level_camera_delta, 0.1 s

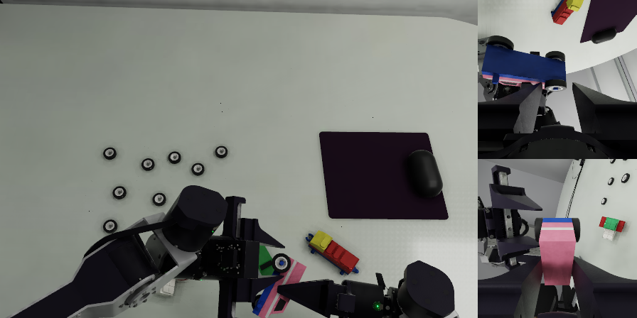R 75 677 132, -98 9 18, 13 96 23, 31. L 59 643 166, 80 59 11, 6 -25 97, 38. Camera 885, 1 89 46, 100 -1 0

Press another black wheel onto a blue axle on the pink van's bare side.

R500500500500500500486 L498501500499499500501
